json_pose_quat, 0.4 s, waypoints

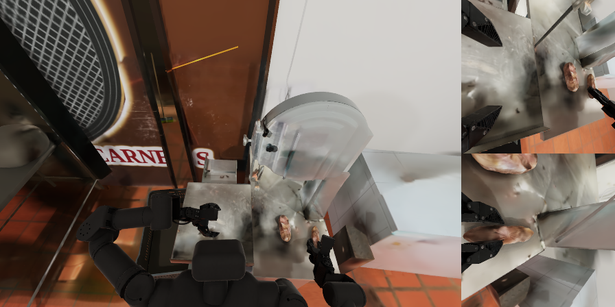R 285 -470 540, 71 -20 -67, -28 -96 0, 30. L 322 19 662, 21 -60 -77, -97 0 -25, 102. Camera -72 -46 1602, 67 3 -74, 4 -100 0
{"right": {"position": [0.285, -0.470, 0.540], "rotation": [0.056, 0.905, -0.127, 0.402], "gripper": 0.030}, "left": {"position": [0.322, 0.019, 0.662], "rotation": [0.135, 0.638, -0.693, 0.307], "gripper": 0.102}}

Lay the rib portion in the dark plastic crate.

{"right": {"position": [0.286, -0.445, 0.569], "gripper": 0.000}, "left": {"rotation": [0.135, 0.638, -0.693, 0.308], "gripper": 0.103}}
